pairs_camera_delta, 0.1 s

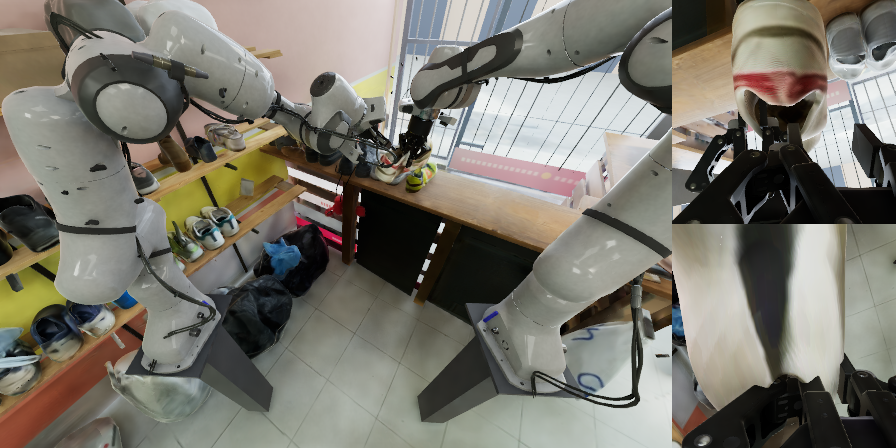R 259 -224 869, -12 72 68, 52 63 -57, 18. L 163 -275 824, 57 13 81, -55 -67 50, 44. Camera 716, -2 -72 -69

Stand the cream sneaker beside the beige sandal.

R: position x=+1 y=+1 z=-5 rotation rx=+0.0 ry=+0.5 rz=+0.4 grip=-18 | L: position x=+2 y=-2 z=+1 rotation rx=+0.7 ry=-0.1 rz=-0.3 grip=+1
